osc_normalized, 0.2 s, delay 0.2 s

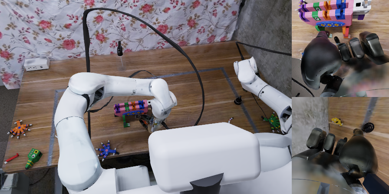R 561 -550 95, -28 -21 -94, -76 65 8, 35, tips 0 -149 240, 1 -193 240, 9 -149 145, 31 -152 139, 49 -153 126. L 447 60 103, 72 56 -41, -9 -51 -85, 20, tips -31 156 224, -30 186 222, -17 158 128, 3 162 122, 21 171 111. Camera -174 120 1060, 61 -9 -78, -15 -99 0

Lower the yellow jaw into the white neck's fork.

[0.016, -0.175, -0.008, -0.064, 0.029, -0.055, 0.22, 0.000, 0.000, 0.000, 0.000, 0.000, 0.000, 0.000, 0.000, 0.000, 0.000, 0.000, 0.000, 0.000, 0.000, 0.000, 0.000, 0.000, 0.000, 0.000, 0.000, 0.000, 0.54, 0.000, 0.000, 0.000, 0.000, 0.000, 0.000, 0.000, 0.000, 0.000, 0.000, 0.000, 0.000, 0.000, 0.000, 0.000]
